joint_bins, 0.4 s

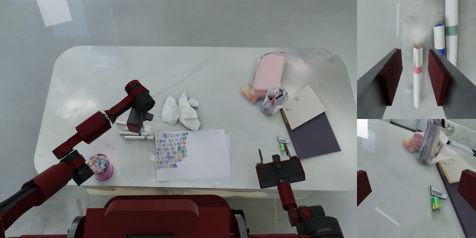R joints 72 -67 -84 -118 16 32 -9, 394 -417 102, 93 2 -36, 12 -95 28, 92. L joints -130 -104 143 -65 -25 100 49, 541 106 51, 0 -1 -100, -97 24 0, 27. Camera -40 -41 1319, 43 -1 -90, -1 -100 0

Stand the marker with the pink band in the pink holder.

128 128 128 128 128 128 128 254 128 127 128 132 128 125 129 73
